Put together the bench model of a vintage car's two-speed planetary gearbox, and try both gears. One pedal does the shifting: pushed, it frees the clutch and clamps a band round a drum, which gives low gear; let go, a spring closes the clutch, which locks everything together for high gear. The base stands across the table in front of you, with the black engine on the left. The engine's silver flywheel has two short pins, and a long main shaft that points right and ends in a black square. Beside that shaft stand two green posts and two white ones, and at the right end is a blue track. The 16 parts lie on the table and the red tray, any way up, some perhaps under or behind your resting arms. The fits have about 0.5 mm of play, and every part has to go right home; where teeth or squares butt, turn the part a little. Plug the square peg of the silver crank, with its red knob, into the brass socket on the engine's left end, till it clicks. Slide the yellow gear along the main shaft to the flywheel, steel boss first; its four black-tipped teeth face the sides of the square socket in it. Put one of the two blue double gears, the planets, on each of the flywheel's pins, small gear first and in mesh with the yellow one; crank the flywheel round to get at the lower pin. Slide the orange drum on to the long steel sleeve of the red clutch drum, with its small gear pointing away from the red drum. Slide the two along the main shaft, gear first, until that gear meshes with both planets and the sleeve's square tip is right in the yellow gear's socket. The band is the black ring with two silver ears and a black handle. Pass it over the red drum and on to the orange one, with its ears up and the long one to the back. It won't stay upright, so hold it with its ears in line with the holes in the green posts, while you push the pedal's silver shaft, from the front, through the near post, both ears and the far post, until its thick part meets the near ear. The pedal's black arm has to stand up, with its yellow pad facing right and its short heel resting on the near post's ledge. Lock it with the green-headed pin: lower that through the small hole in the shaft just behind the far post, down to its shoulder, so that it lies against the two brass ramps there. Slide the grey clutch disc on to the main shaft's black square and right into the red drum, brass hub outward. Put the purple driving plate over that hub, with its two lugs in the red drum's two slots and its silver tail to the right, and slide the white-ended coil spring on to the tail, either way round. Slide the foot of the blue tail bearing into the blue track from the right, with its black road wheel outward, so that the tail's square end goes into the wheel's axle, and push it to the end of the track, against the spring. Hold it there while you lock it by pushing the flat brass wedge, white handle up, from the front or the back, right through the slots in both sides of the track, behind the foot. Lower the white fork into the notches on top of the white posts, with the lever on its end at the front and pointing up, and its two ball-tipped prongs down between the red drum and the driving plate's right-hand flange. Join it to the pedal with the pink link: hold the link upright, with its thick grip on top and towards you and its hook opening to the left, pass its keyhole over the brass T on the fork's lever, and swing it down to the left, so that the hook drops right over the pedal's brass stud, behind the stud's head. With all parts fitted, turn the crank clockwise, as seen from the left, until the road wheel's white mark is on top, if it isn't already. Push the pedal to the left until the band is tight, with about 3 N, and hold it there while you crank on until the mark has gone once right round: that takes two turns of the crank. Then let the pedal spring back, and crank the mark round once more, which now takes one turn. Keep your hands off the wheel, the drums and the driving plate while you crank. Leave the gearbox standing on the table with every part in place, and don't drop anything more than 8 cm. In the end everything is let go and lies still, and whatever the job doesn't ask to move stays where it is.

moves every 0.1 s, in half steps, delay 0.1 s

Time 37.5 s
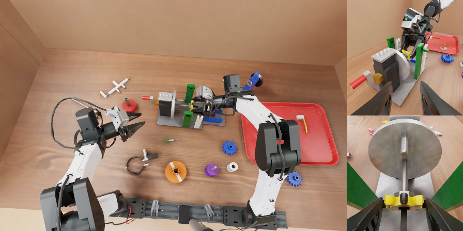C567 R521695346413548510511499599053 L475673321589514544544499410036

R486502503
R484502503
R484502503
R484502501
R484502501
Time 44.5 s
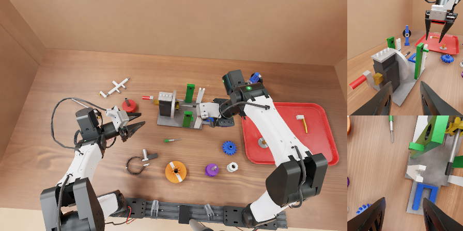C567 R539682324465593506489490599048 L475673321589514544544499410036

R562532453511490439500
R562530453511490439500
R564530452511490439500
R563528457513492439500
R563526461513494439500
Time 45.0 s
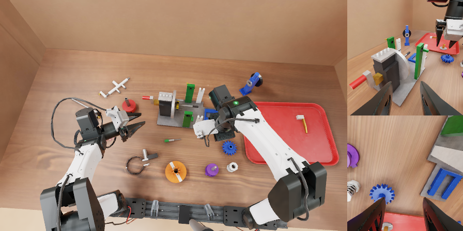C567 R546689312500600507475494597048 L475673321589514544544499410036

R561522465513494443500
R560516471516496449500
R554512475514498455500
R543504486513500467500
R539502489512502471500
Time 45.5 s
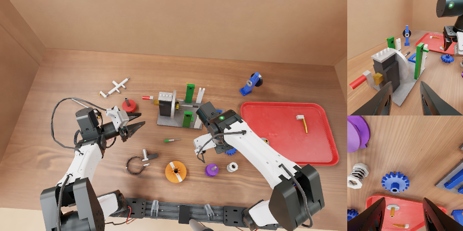C567 R552694305528596511466499594048 L475673321589514544544499410036

R537502489512502475500
R535504485510500475500
R535504485510500475500
R533502485510498475500
R533504485510498475500
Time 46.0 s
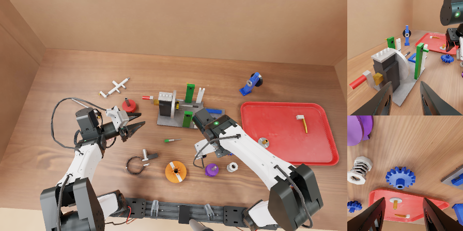C567 R554695303538591514465501594048 L475673321589514544544499410036

R529502490510500479500
R528498496509502485500
R524496498509502489500
R522498498507502489500
R522498496507502491500
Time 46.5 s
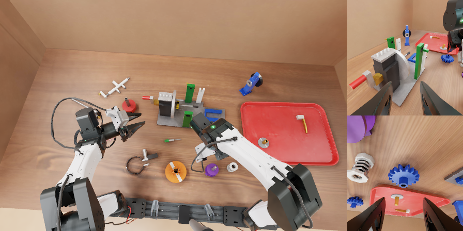C567 R555696302543589516464501593048 L475673321589514544544499410036

R522498498505500492500
R518496498505500494500
R510496501504500496500
R506498501
hold
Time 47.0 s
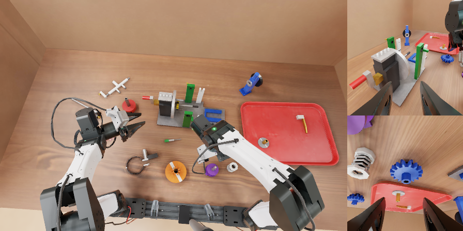C567 R558696301547587518464501593048 L475673321589514544544499410036

hold
hold
R510522505500502500500
R519540510502504500500
R523544510
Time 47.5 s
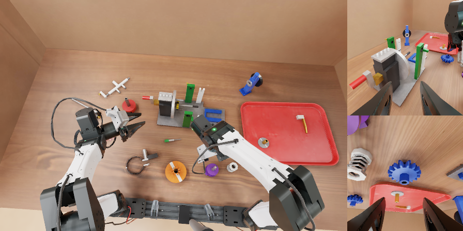C567 R558697302546587519464498593048 L475673321589514544544499410036

R525540506
R522538504494498497500
R520538502492496495500
R518534498490496495500
R516532499490496495500
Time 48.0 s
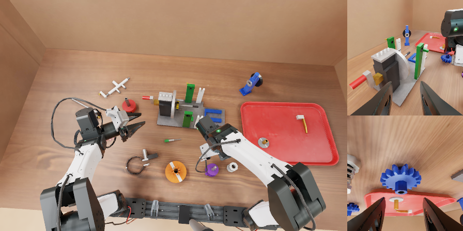C567 R561703304545587521467494594048 L475673321589514544544499410036

R512526499490496495500
R512526499490496495500
R512526499492496497500
R514528499492498497500
R512526497492498495500
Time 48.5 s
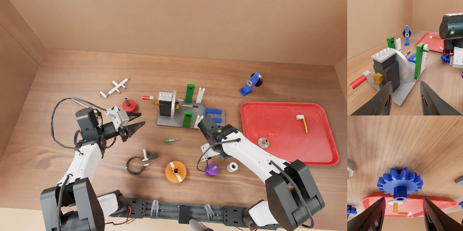C567 R563706305545587521467495594048 L475673321589514544544499410036

R508520497492498495500
R508518495492496497500
R506514496492496497500
R506514496492498497500
R504512498492498497500
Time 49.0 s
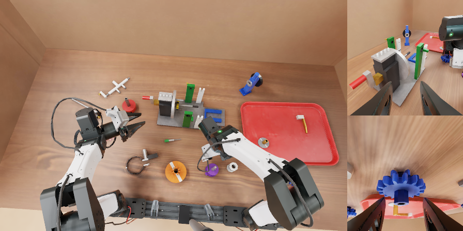C567 R564707305546586521466495594048 L475673321589514544544499410036

R504512498492498497500
R502510500494498499500
R500504502
hold
hold
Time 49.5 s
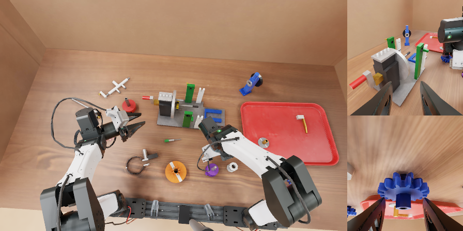C567 R565709304547586519466499594048 L475673321589514544544499410036

R496500502500500500460
R496498502500500502460
R496498502502500502481
R496498504502500502489
R496498502502500502489
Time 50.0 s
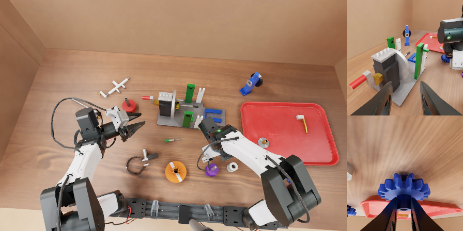C567 R565709304547586518465499594018 L475673321589514544544499410036

R498498502500500502489
R498498502
R496498502
R496498502
R498498502
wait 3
R500468500
R500440498
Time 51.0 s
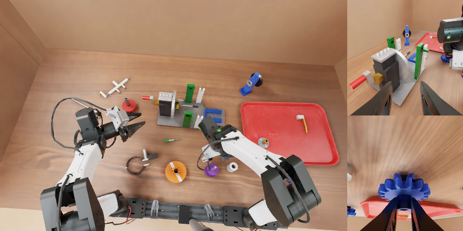C567 R565709304547587518465500594018 L475673321589514544544499410036

R491408509501502510490
R482390524504504524490
R469410537503508538490
R463438539500508546490
R457462534494508551490
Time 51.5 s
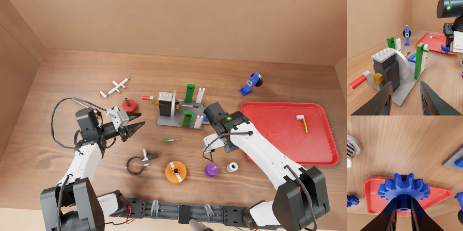C567 R562692309537591516469496595018 L475673321589514544544499410036

R454470530488508553490
R450474528487506555490
R446480529487506555490
R444478529487506555490
R442476531487506557490
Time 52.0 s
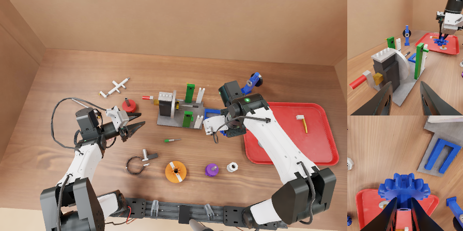C567 R556683318507599513479489597018 L475673321589514544544499410036

R442474531487508557490
R442472531487508559490
R440470531487508559490
R441470533487508561490
R439468533487508561490
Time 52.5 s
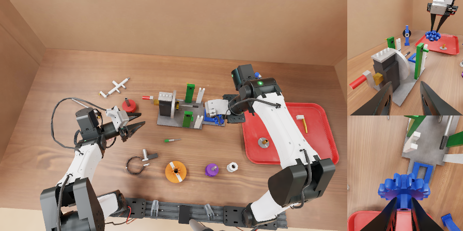C567 R548676327474596510490487599018 L475673321589514544544499410036

R438466531485508561490
R438468531485510561490
R441472533485512563490
R441486533483512564490
R441496539485512563490
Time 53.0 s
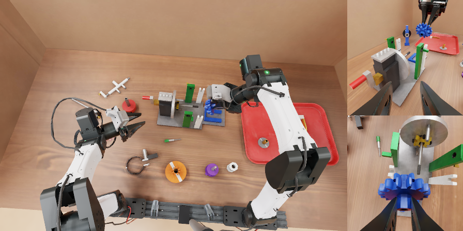C567 R541671334447584508498489599018 L475673321589514544544499410036

R445522535483510562490
R450544522479510558490
R458560506472508549490
R461560495471506539490
R463548491474504530490
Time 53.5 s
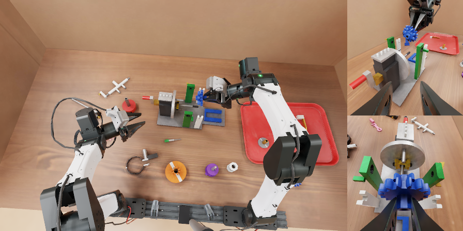C567 R532676346422561514509489599018 L475673321589514544544499410036

R465540487476502526490
R467538485478500522490
R471538484477500518490
R474534482479500514490
R470528480481498512490
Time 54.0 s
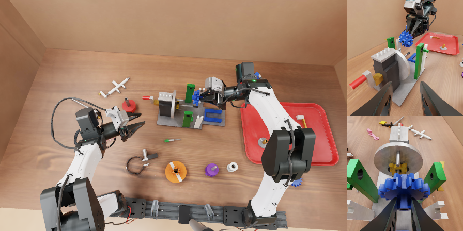C567 R529680348416553514512493599018 L475673321589514544544499410036

R468524479483498509490
R464524477483496509490
R466524477481496508490
R472524478483498507490
R478524480485498507490
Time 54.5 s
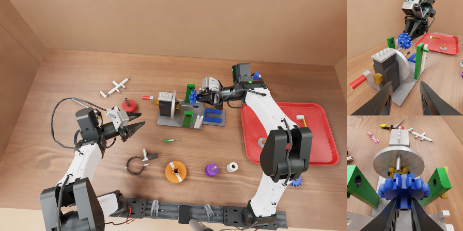C567 R526681348415552514512494599018 L475673321589514544544499410036

R482522479485498507490
R484522477484498505490
R484520477484498505490
R484520477484496505490
R487516483488496505490
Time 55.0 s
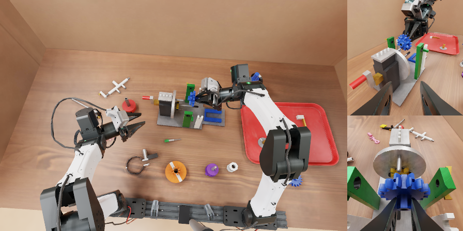C567 R525682347415551513513496599018 L475673321589514544544499410036

R491512489492498505490
R497508492494500502490
R498504496
R498500500
R500500502
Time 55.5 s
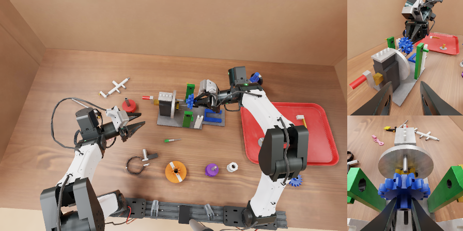C567 R524684345414550509512502599018 L475673321589514544544499410036

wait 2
R498500502498500500490
R494500504496500500490
R492500505492500501490
R491494507492500501490
R493484509
R495484508
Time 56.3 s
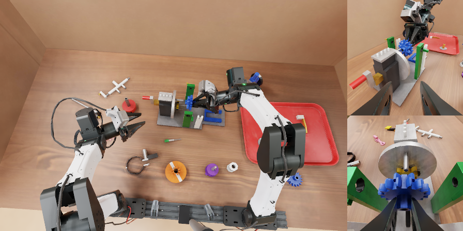C567 R523686345414550507512506599018 L475673321589514544544499410036

R497484508
R497484508
R499484508
R499486508
R501492506
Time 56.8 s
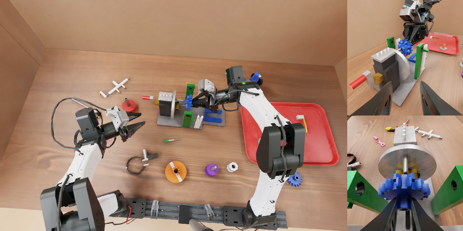C567 R522685345414550507512507599018 L475673321589514544544499410036

R500496502
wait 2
R498500500
R494500501
R492500501
R492500501
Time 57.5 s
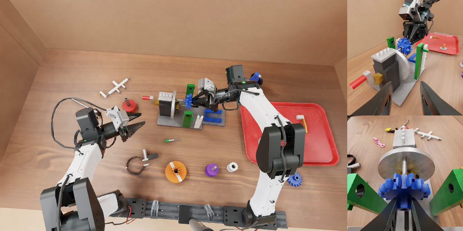C567 R522684346414550507512507599018 L475673321589514544544499410036

R492500503
R492500505
R492500505
R494500502
R496500502
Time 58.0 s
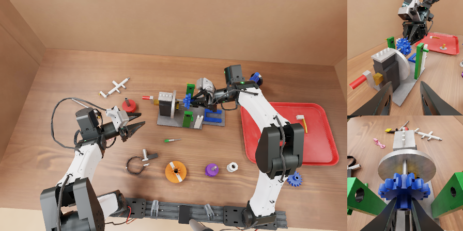C567 R520684346414550507512508599018 L475673321589514544544499410036

R496500502
R496500502
R496500502
hold
hold
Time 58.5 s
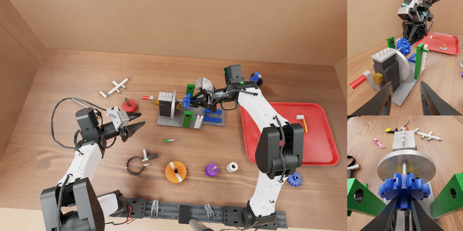C567 R520684346414550507512507599018 L475673321589514544544499410036

hold
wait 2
R494500501
R490500501
R488500501
R488500501
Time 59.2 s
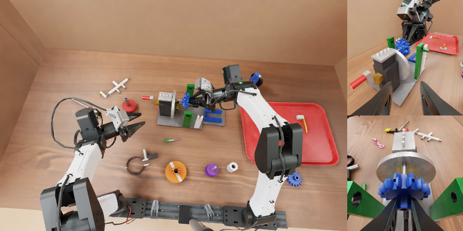C567 R519684346414550507511506599018 L475673321589514544544499410036

R486500501
R488500501
R488500501498500500490
R486500501
R486500501
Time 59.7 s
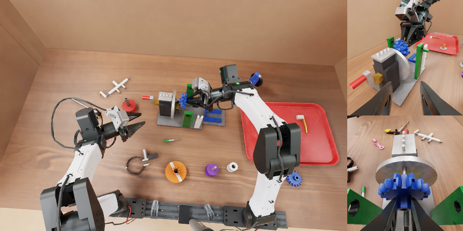C567 R516684346414550507511506599018 L475673321589514544544499410036

R486500501
R486500501
R484500503
R484500503498498500490
R484500503
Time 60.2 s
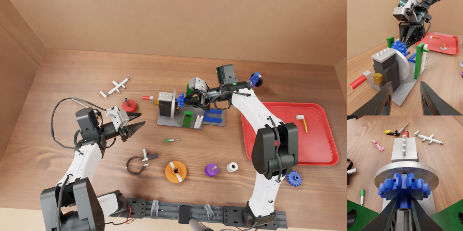C567 R513684347414550507511505599018 L475673321589514544544499410036

R484500503
R486500501
R482500502
R482500502
R484500501
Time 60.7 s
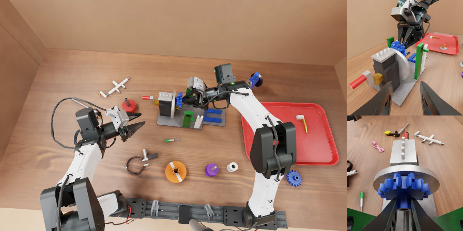C567 R512684347414550506511507599018 L475673321589514544544499410036

R484500499
R484500499
R484500499
R484500499
R484500499
R484500499
R484500497
R484500497
R484500497
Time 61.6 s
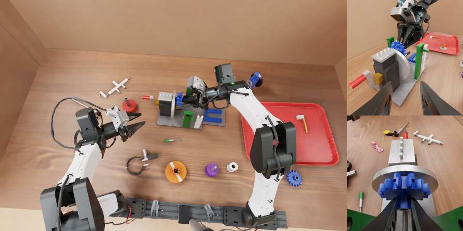C567 R512684347414550507512507599018 L475673321589514544544499410036

R490500497 L497502512505504514500
R496498498500498500490 L494506525512508527500
R496498498500498502524 L490500545532510543500
R496498498500498502524 L488500553545512552500
R496500496500498500516 L490506551545514556500
R498500498 L490510549541516557500
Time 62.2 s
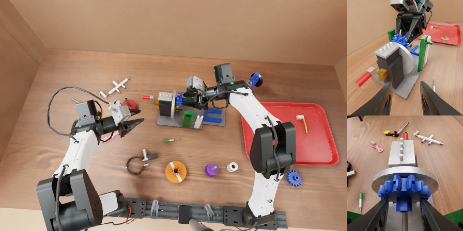C567 R512684348414550507512506599040 L473674325588527540540505409036

R510494499 L490512549537516555500
R522490498500500502500 L490512549535516555500
R542478498 L490514547533516553500
R562470497 L488514547531514554500
R580460491506508503500 L488514545528514552500
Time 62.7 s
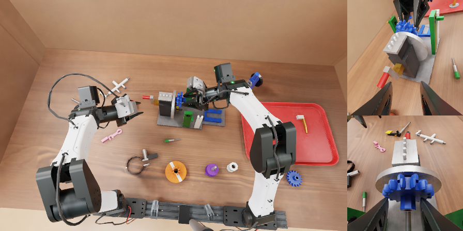C567 R513683346414551504511510599040 L471676334580546539526532409036

R589454484515514507500 L488514543524514550500
R570456474513512507500 L491512533517510539500
R565458456513518511500 L491512533517510537500
R564470444513524513500 L491510533517510537500
R563482439503526514500 L493508531515510533500
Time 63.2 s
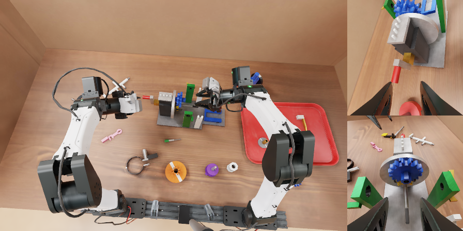C567 R525679344413546516518501598040 L469678340569560541510548413036

R567482436499530514500 L493508531515510535500
R569486432497532516500 L493508535515510539500
R563492437495530514500 L493506531515510535500
R565490436495530516500 L494506521510506523500
R567494434498532518500 L495504512505504514500
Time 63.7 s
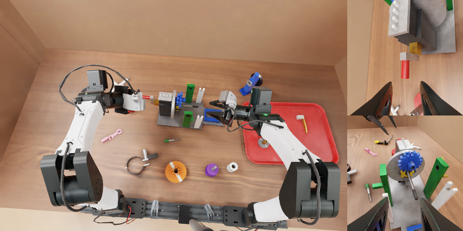C567 R537675334413536535536495593040 L468679346558569543495556417036

R561498439495530516500 L499502510503504510500
R559498437493530517500 L503500508502504506500
R559502439493530517500 L505498508502504504500
R557504441495528516500 L504498506
R541506458493520513500 L504498506
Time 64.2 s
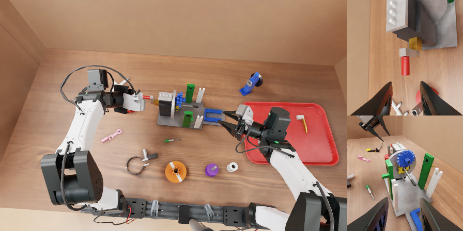C567 R547673325418526551551494586040 L467680346556570544493557418036

R533508463493518511500
R533508465495516510500
R533508463497518508500
R529510467497516508500
R524510472497514506500
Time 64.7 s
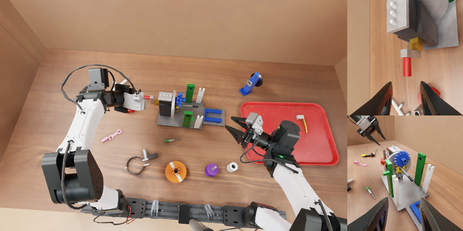C567 R554672319422520560561496580040 L468679347556571543491557418036

R524512474495512506500
R522512476497512506500
R522510476499512506500
R522512474497512506500
R518512478494510504500
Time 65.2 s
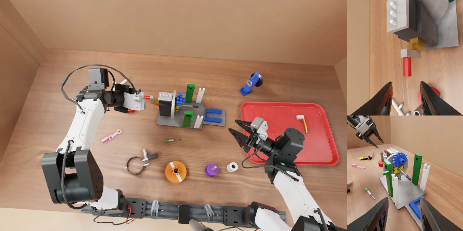C567 R557671316425516564564497576040 L468679347556571543491557418036

R513512485494508502500
R509514487496506502500
R509516487494506501500
R509516487494506501500
R511516489496508500500
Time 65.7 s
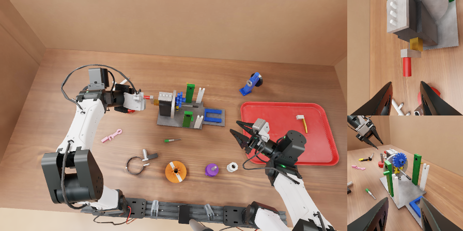C567 R557671315425516565565499576040 L468679347556571543491557418036

R507510493498506500500
R506508496
R506504499
R504504500
R502504502
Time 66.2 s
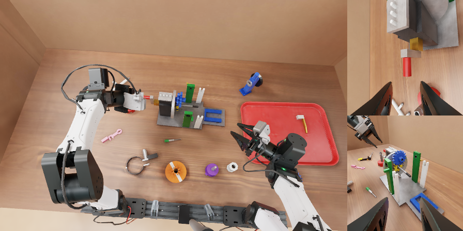C567 R558672313427516566567499574040 L468679347556571543491557418036

hold
hold
hold
L511514507
L519526514
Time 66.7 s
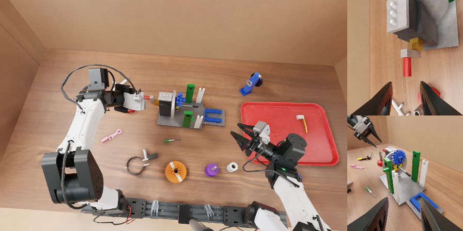C567 R558673313427517566567500574040 L468679347556571543491557418036

L519528516
L515532509496496500500
L513532507496494500500
L512532505494494499500
L510536499492494499500
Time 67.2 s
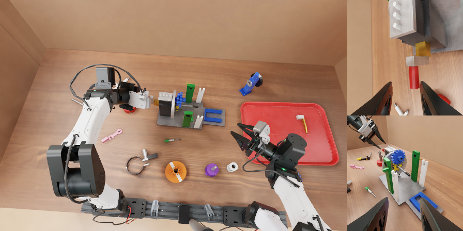C567 R559673313427517567568500574040 L472682351556569545489560421036

L503534494492494499500
L503532494492494499500
L505534494492496499500
L508536495492496499500
L506534496492496501500
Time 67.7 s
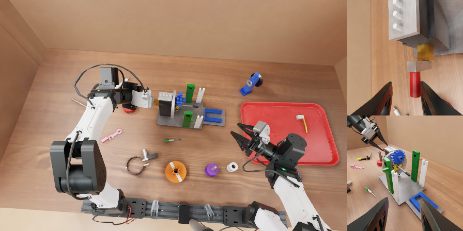C567 R559673313427517567568500574040 L474684353556570545490559420036

L503530494494496501500
L499524492494496501500
L497522490494496499500
L497522488494496499500
L497522488494496499500
L497522488494496499500
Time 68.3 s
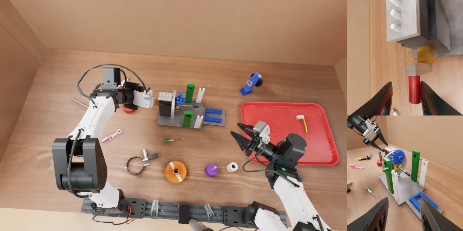C567 R559673313427517567568500574040 L475685353556570544490559420036

L497516492494496501500
L498508496
L498504498
L500504498
hold
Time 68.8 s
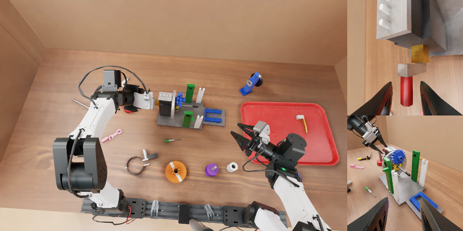C567 R559673313427517567568500574040 L475688352555571543491557418036

hold
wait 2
L500498500502502500495
L500498500502502500495
L500500500500502500491
L500498500500502500491
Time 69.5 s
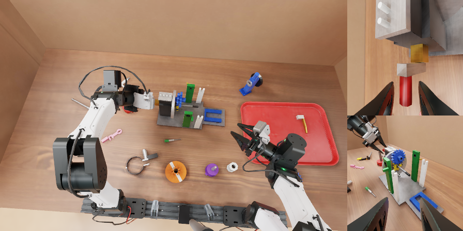C567 R559673313427517567568500574040 L475688352555571544492557418030

L500498500500502500491
L500498500500502500491
L500498500500500500491
L500498500500500500491
L500498500500500500493
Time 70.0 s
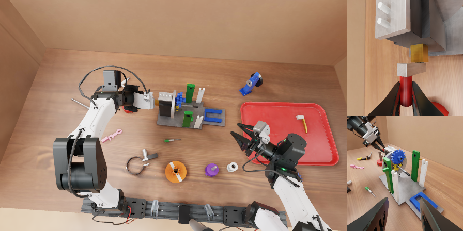C567 R559673313427517567568500574040 L475688352555571543492557418015

L500498500500500500495
L500498500500500500495
L500498500500500500506
hold
hold
